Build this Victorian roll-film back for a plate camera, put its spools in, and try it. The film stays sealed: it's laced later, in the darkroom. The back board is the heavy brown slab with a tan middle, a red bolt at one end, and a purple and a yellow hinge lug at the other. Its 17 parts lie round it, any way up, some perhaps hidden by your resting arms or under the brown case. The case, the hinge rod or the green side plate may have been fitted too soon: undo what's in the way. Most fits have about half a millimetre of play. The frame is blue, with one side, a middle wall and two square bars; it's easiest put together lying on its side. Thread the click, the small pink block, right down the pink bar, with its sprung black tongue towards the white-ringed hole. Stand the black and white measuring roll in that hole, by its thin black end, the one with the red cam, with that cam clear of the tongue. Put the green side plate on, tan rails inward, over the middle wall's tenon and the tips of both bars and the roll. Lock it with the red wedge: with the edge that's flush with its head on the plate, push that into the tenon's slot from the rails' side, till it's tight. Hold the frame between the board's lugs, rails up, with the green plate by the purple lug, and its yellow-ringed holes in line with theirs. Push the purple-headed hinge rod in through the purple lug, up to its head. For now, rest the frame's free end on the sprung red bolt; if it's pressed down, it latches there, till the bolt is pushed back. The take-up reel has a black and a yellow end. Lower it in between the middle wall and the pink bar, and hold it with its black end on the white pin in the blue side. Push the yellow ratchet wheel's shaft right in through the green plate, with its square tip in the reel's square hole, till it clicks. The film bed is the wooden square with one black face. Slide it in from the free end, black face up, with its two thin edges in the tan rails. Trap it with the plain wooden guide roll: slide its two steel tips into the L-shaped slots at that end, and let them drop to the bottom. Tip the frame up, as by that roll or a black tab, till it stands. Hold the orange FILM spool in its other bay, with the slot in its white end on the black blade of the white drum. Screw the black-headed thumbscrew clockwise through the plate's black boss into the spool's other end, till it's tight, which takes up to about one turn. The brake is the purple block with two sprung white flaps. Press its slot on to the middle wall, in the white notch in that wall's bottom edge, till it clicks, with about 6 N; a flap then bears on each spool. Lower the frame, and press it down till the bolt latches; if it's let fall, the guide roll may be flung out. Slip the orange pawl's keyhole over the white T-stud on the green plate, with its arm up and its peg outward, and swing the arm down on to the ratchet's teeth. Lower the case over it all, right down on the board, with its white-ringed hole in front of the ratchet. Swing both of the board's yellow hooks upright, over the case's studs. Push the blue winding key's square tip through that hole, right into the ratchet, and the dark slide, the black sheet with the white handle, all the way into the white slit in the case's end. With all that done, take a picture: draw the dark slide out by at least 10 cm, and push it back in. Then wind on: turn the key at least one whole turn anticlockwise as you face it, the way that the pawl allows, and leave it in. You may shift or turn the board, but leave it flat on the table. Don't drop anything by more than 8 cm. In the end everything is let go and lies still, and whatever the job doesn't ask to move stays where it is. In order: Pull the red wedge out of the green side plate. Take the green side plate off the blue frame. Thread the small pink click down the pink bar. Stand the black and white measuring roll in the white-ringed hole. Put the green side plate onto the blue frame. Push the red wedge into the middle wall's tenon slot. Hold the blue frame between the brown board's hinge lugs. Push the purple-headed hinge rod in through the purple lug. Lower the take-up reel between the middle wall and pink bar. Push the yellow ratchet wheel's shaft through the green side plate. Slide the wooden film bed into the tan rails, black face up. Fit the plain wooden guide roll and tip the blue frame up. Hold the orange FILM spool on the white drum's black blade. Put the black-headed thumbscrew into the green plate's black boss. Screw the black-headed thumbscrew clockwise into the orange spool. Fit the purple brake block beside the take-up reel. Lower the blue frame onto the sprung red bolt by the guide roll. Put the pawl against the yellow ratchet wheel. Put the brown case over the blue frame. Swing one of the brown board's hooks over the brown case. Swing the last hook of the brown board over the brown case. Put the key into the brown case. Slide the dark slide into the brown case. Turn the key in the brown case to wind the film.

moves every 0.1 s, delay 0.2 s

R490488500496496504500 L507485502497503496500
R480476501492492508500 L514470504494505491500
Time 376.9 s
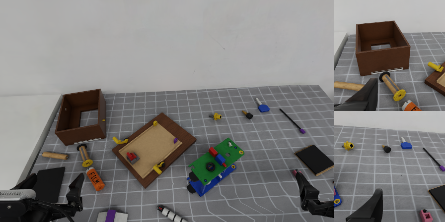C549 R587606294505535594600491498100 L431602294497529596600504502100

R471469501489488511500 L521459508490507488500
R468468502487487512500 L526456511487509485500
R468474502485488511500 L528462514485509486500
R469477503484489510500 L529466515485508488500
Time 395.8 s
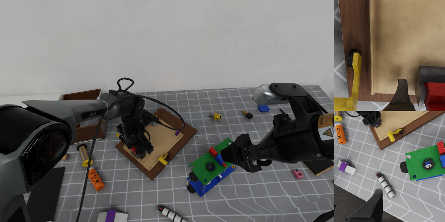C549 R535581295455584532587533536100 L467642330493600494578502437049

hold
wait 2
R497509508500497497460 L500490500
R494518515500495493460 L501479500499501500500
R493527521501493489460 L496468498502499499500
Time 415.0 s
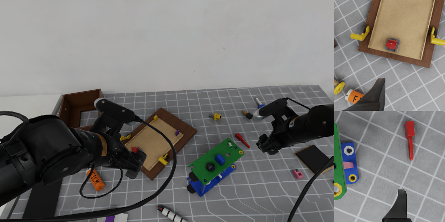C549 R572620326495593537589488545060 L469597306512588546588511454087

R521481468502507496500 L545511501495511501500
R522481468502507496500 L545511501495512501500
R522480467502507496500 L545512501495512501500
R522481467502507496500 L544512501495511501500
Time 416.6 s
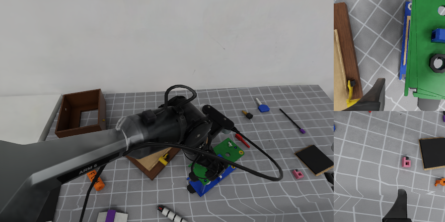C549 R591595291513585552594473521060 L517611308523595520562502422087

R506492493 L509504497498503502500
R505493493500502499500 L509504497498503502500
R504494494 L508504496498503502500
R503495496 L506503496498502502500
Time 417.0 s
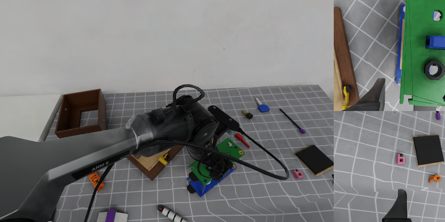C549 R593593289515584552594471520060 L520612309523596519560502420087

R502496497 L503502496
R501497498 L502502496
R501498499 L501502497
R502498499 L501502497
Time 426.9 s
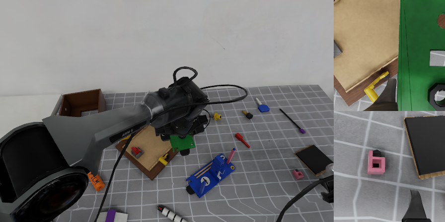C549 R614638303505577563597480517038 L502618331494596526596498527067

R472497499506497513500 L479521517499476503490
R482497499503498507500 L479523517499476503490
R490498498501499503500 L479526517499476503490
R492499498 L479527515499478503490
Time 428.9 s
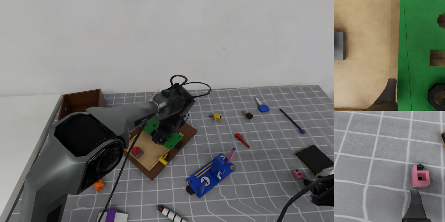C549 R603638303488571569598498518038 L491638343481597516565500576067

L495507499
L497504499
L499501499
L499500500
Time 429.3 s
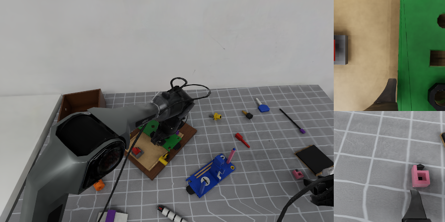C549 R603638303488571569598498518038 L489640342479596516565502576067

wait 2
L500501500
L499503501
L499504501
L499506501
L499506500
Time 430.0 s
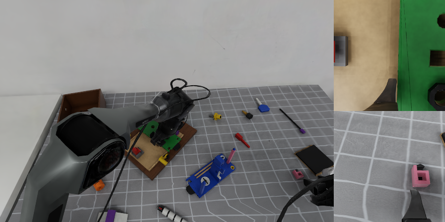C549 R603638303488571569598498519038 L489640342478596516565502576067

L499505500
L499504500
L499504500
L499503500
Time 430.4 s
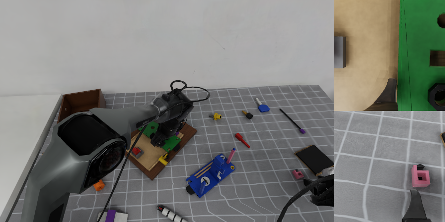C549 R603638303488571569598498519038 L489642343479596516565501576067

L499503500
L499503500
L499503500
L499503499
L499503499
L499503499
L499502499
L499502499
L499502499
L499502500
L499502500
L499502500
L499502500
L500500500
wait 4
L501499500
L501499500500500500520
L501499500500500500520
L501498500500500500516
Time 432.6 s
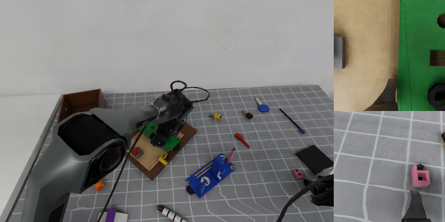C549 R603638303488571569598498519038 L489642343479596517565501576069

L502495501
L502495501
L502496500
L501497499
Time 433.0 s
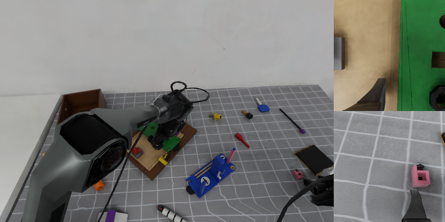C549 R603638303488571569598498519038 L489643343478596516564502576086

L501497499
L501497499
L501497500
L500498500
L500498500
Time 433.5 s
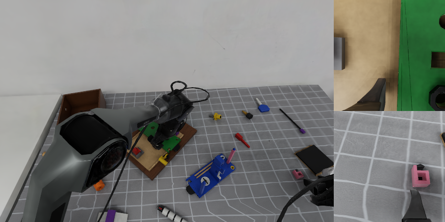C549 R603638303488571569598498519038 L489643343478596516564502577086

hold
hold
hold
hold
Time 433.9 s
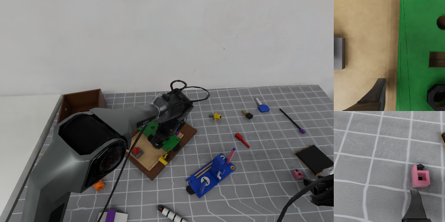C549 R603638303488571569598498519038 L489642343478596516564501577086

R499502503
R498503505
R497504505501499501500
R497505506
R497506507
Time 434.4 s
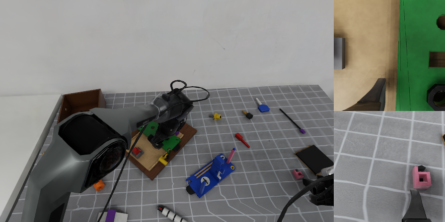C549 R602639303488571570598498520038 L489642343478596516564501577086

R497505507
R498506507
R498506507
R499506506
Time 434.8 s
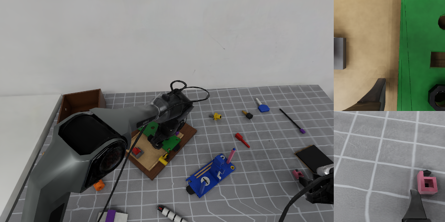C549 R601640305487570570598498520038 L489642343478596516564502577086

R500506506
R500507506
R500506507
R501506508
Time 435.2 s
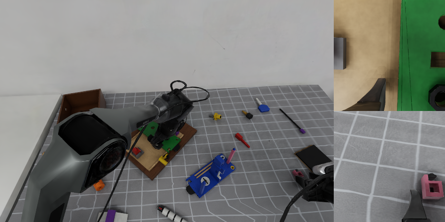C549 R600642306486570570598499520038 L489642343478596516564502577086

R502507508
R502506508
R503505508
R503505508
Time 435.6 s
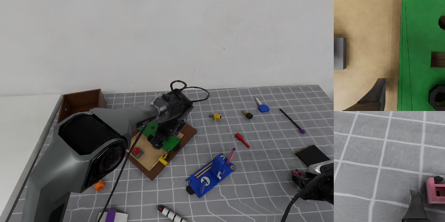C549 R599644308486571569598500520038 L489642343478596516564502577086

R503504506
R503502504
R503501503
R502501503
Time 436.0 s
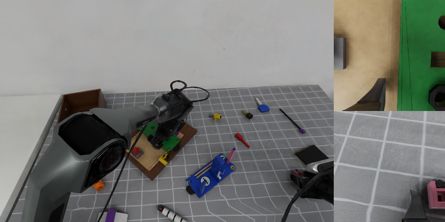C549 R599645309486571570598500520038 L489642343478596516564502577086

R502501503
R502501503
R502501502
hold
hold
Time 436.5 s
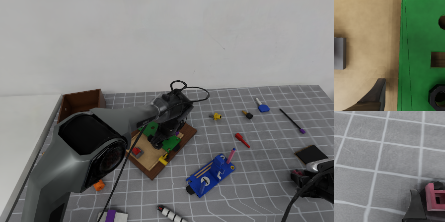C549 R599645310487570570598499520038 L489642343478596516564502577086

R500500500500499500462
R500500500500499500462
R500500500500499500478
R499500499500499500484
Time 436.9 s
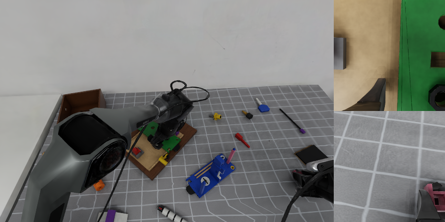C549 R600645310487570570598499520020 L489642343478596516564502577086

R498500499500499500484
R499500499500499500484
hold
hold
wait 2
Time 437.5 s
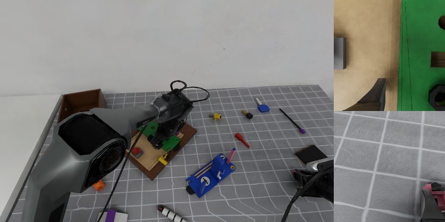C549 R600645310486570570598499520017 L489642343478596516564502577086

R498488500 L503492498
R495476500500499500490 L505484496
R478469500499495501490 L500474492501501499500
R461468499498492502490 L496467488502501499500
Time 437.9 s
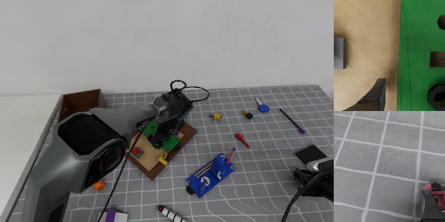C549 R600643311487570571598498521017 L489641343478596517564501577086

R455473500497491502490 L485469483504500499500
R457479500496493502490 L475474480505499499500
R465485500497495501490 L473480483505499499500
R470486503498496501490 L473480486507499498500
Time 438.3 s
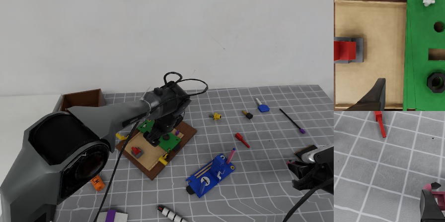C549 R588632312479569569595498531017 L486631339480596520565498576086

R471485506499495500490 L471479486508499498500
R473484508499496500490 L470480486508499498500
R471483508499495500490 L469479486507499498500
R469482509500495500490 L469479486507499498500
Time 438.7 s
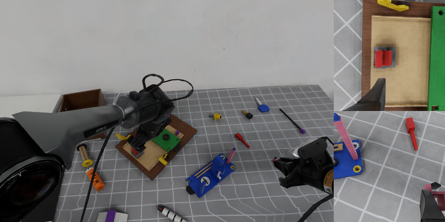C549 R577627313473571565592499539017 L477624332482595526564491576086

R469482509500496500490 L470479486507498498500
R468482510500496500490 L470479486507498498500
R466482512500496500490 L470479486507499498500
R464481513501495500490 L470479485507499498500
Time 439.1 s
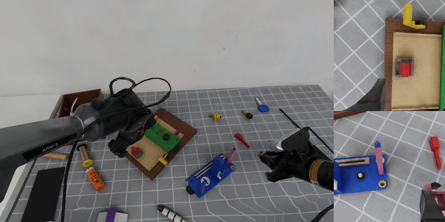C549 R565622315467571562588499547017 L467616326484593533563484576086

R466484513501496500490 L469479485508499498500
R469489513500496500490 L468478484508499498500
R473492512500497500490 L469479485507500499500
R483498509 L469479485507500499500
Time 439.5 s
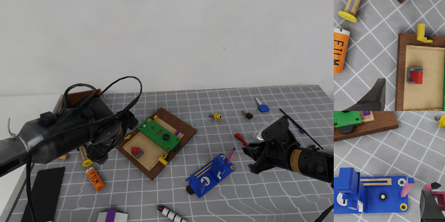C549 R553617319462571559584499555017 L457609320487590540561475576086

R492503507 L468478485507500499500
R498506505 L469479484506500499500
R500504504 L470480483505500499500
R501502502 L469481481505499499500
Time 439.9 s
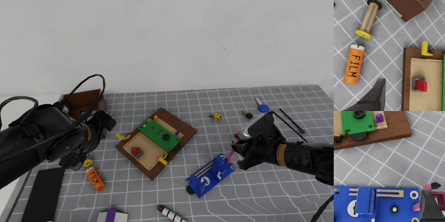C549 R547617321459571557581499558017 L446601315489586549559466573086

L469482481504499499500
L472483482504499499500
L478486484503500499500
L482489487
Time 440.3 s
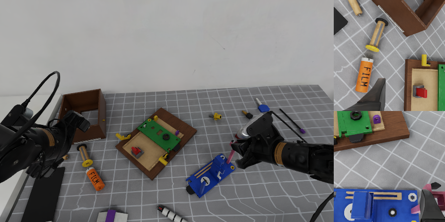C549 R547618322460571558582499558017 L436593310490582556558459571086

L486492489501501500500
L489493491
L494495495501501500500
L495496496
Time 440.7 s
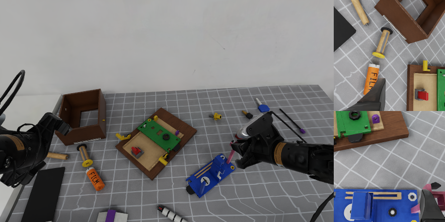C549 R547618322461571559582499557017 L430589306491580559557456569086

L495496497501500499500
L494495496
L494495496
L495495496501500499500
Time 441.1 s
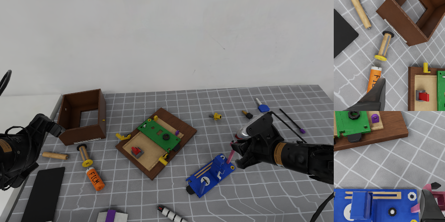C549 R547618322461571559583499556017 L427588304491579560557455569086

L496494498
L498495499
L500497500
L500497501
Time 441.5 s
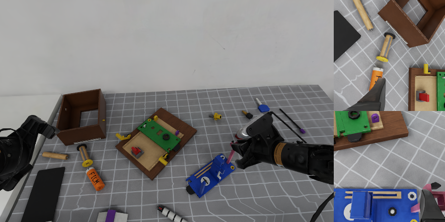C549 R547618322461571558583499556017 L426587303491579561556454568086

L500497501
L500497501
L501497501
L501498501
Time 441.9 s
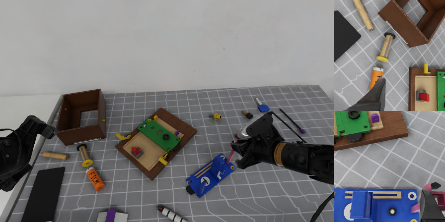C549 R547618322461571558583499556017 L425587302492579561557454568086

hold
hold
hold
hold
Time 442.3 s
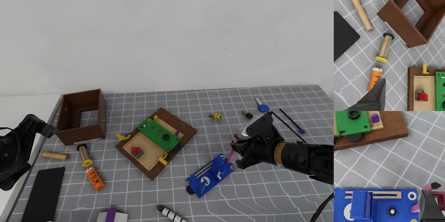C549 R547618322461571558583499556017 L425586303492579561556453568086

R499502501
R498504501501499500490
R498504501
R498504500
R497503500
R496503500
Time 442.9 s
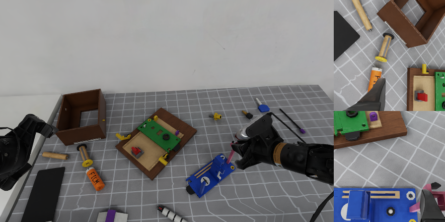C549 R547619322462571559583498556017 L426586303492579561556453568086

R496503500
R497503500
R497503500
R498503500
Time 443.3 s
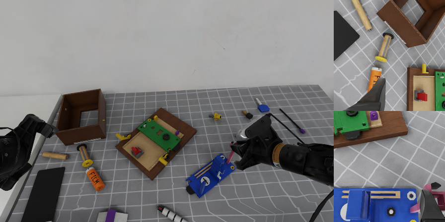C549 R547620323462571559583498556017 L426586303492579561556453568086

R498504500
R498504500
R498506500
R498507500
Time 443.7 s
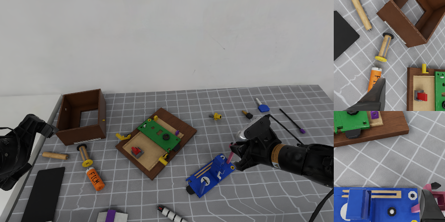C549 R547621322461571559582498557017 L426586303492579561556453568086

R499508500
R499509500
R499508501
R499507501
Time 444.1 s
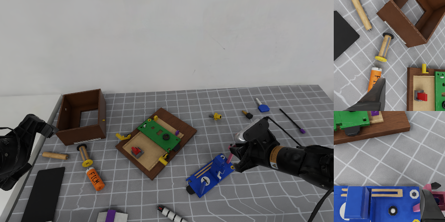C549 R547623322461571558582498557017 L426586303492579561556453568086

R498507501
R498507501
R498506501
R498506501
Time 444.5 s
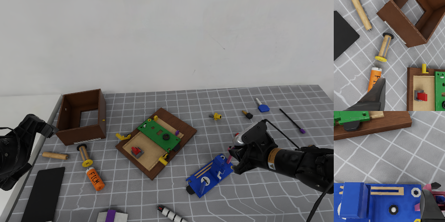C549 R547626322461572558582498557017 L426586303492579561556453568086

R498507501
R498507501
R498507501
R499507501
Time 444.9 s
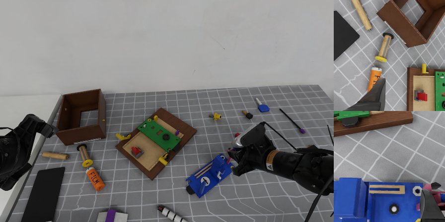C549 R547629322461572558582498557017 L426586303492579561556453568086

R499506501
R498506501
R499507502
R499506502
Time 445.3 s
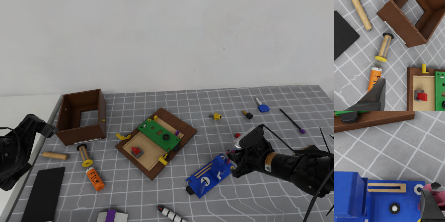C549 R546631322461572558582499557017 L426586303492579561556453568086

R499506502
R499506502
R499506501
R499506502
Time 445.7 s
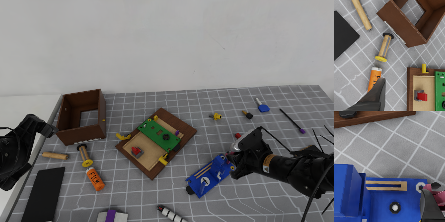C549 R546634322461572557582499558017 L426586303492579561556453568086

R499506502
R499506502
R499506502
R499506502
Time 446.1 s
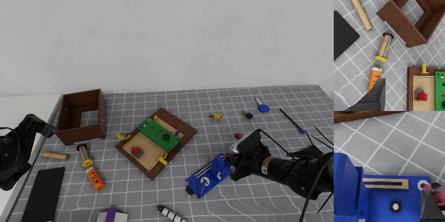C549 R546636322461572557582499558017 L426586303492579561556453568086

R499505502
R499505502
R499506502
R499505502
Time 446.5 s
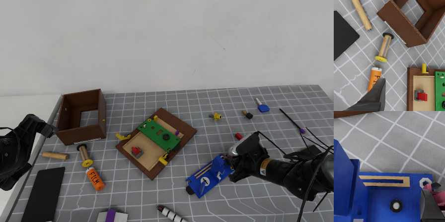C549 R546639322461572557582499558017 L426586303492579561556453568086

R499506502
R499506502
R499505502
R499503502
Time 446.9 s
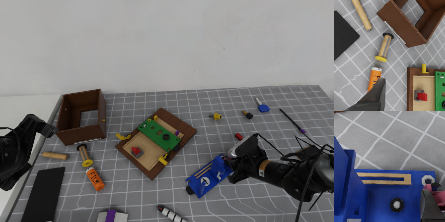C549 R546642322461572557582499558017 L426586303492579561556453568086

R499502502
R499501502
R499501502
R499502501
